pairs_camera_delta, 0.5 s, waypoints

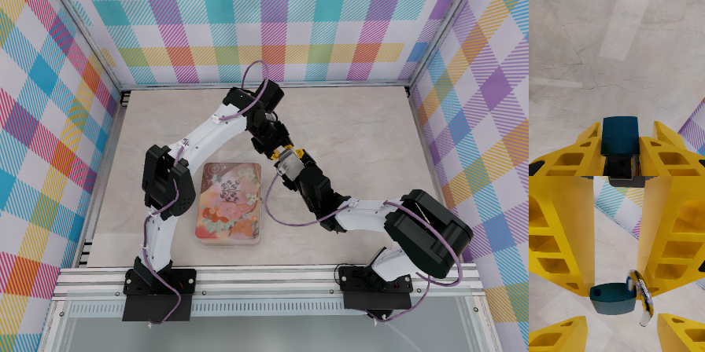R 82 -52 890, -31 -67 67, 75 -61 -26, 44. L 56 -72 877, 51 42 75, 81 -53 -25, 24. Camera 913, -1 -45 -89

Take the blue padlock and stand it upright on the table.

R: position x=-9 y=-7 z=-1 rotation rx=+0.7 ry=-0.5 rz=-1.4 grip=+1 | L: position x=+0 y=+0 z=+0 rotation rx=+0.0 ry=-0.1 rz=+0.0 grip=-24
